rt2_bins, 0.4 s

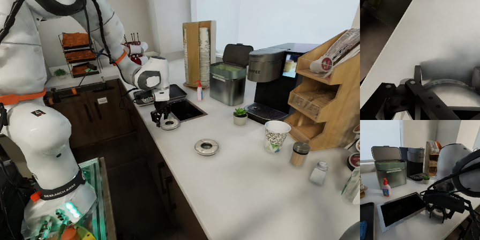R 432 253 9, -8 9 -99, 86 50 -2, 60. Camera 202 -547 484, 34 80 -49, 90 -43 -9

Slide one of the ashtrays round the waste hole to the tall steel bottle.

0 125 116 128 129 128 145 81
